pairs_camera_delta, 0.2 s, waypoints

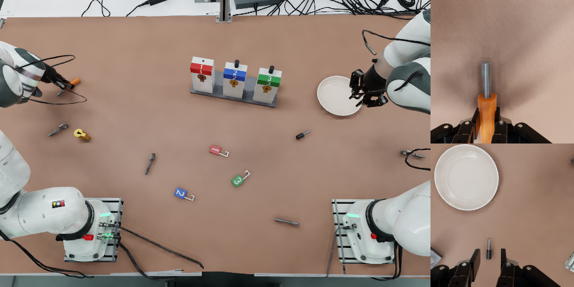R 475 -147 864, 2 32 95, 49 82 -29, 30. L -675 -272 1188, 19 13 97, -72 -66 23, 22. Camera 1043, -2 -32 -95

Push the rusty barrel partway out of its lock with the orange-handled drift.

R: position x=+0 y=+0 z=+0 rotation rx=+0.1 ry=+0.2 rz=-0.1 grip=+1 | L: position x=+0 y=-7 z=-19 rotation rx=-0.4 ry=+0.6 rz=+0.4 grip=-22
